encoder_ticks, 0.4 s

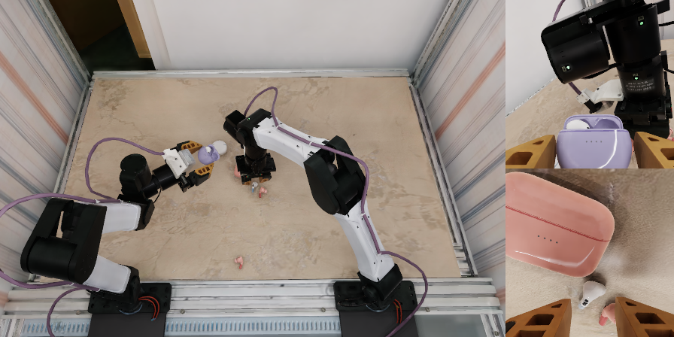R joints 41 133 108 -68 -5 30, 320 -9 30, -8 2 -100, 18 -98 -4, 26. L joints -12 85 20 58 43 18, 318 122 168, 57 -82 -9, -81 -53 -25, 49. Camera -167 -7 962, 49 0 -87, -1 -100 -1
2516,3562,3281,1272,1995,2389,26,1914,3019,2274,2711,2543,2250,49

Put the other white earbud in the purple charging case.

2512,3587,3283,1289,1995,2402,27,1914,3019,2274,2711,2543,2250,5
